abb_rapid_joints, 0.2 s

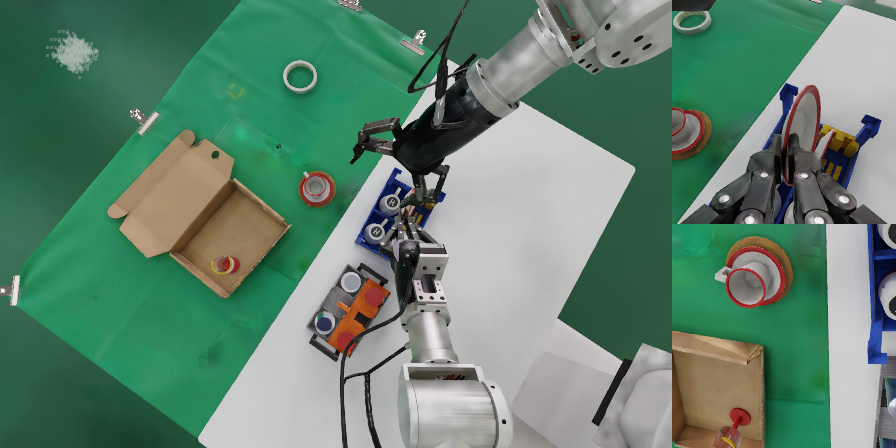R joints 72 50 -142 100 83 -70 -140, 432 -81 315, 26 51 -82, -96 9 -25, 108. L joints -32 -32 145 -110 -29 41 -89, 353 -93 198, 42 -64 -65, -84 -54 -2, 5. Camera 402 84 886, 8 -13 -99, -83 -55 0
T_ROB_R: MoveAbsJ [71.7,49.6,-141.6,100.4,83.0,-70.2,-140.1], vmax, fine, tool0;
T_ROB_R: g_MoveTo 107.7;
T_ROB_L: MoveAbsJ [-32.1,-31.7,145.4,-109.6,-29.0,41.4,-89.1], vmax, fine, tool0;
T_ROB_L: g_MoveTo 4.7;

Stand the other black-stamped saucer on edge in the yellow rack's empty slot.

T_ROB_R: MoveAbsJ [71.7,49.5,-141.6,100.3,82.9,-70.2,-140.1], vmax, fine, tool0;
T_ROB_R: g_MoveTo 107.4;
T_ROB_L: MoveAbsJ [-27.8,-24.8,148.2,-110.3,-14.0,47.3,-88.5], vmax, fine, tool0;
T_ROB_L: g_MoveTo 0.0;
